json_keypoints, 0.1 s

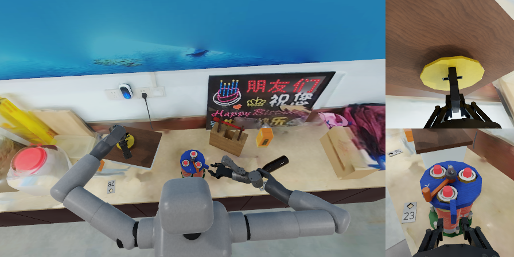R 332 -118 201, 45 78 -43, 87 -49 1, 30. L 562 407 200, 43 21 -88, -41 91 2, 12. Camera -85 -13 1249, 55 -1 -83, -5 -100 -2
{"right": {"points": [278.0, -212.6, 253.2, 309.8, -106.3, 201.1, 353.3, -130.7, 201.7]}, "left": {"points": [510.6, 382.3, 305.3, 555.5, 421.7, 199.9, 568.5, 392.6, 199.5]}}

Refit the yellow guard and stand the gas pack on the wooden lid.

{"right": {"points": [278.0, -212.6, 253.2, 310.0, -106.3, 201.2, 353.3, -130.7, 201.8]}, "left": {"points": [499.9, 335.6, 326.5, 547.5, 363.5, 219.5, 553.2, 344.4, 218.9]}}
